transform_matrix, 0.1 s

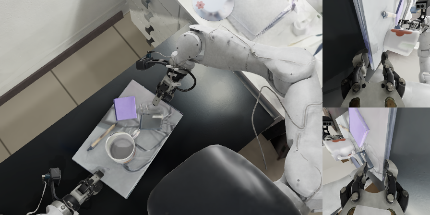R 424 -161 9, -14 70 -70, 16 -68 -71, 46. L 345 153 12, 16 -84 -53, 12 -51 85, 34. Camera 174 28 1206, 18 -15 -97, -63 -78 0
right matrix: 0.977 0.158 -0.144 0.424 0.214 -0.684 0.697 -0.161 0.011 -0.712 -0.702 0.009; gripper: 0.046
left matrix: 0.980 0.117 0.163 0.345 0.200 -0.512 -0.835 0.153 -0.014 0.851 -0.525 0.012; gripper: 0.034

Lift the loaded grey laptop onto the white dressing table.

right matrix: 0.973 0.162 -0.166 0.417 0.232 -0.675 0.701 -0.155 0.002 -0.720 -0.694 0.008; gripper: 0.044
left matrix: 0.981 0.107 0.164 0.349 0.196 -0.490 -0.849 0.143 -0.011 0.865 -0.502 0.020; gripper: 0.030
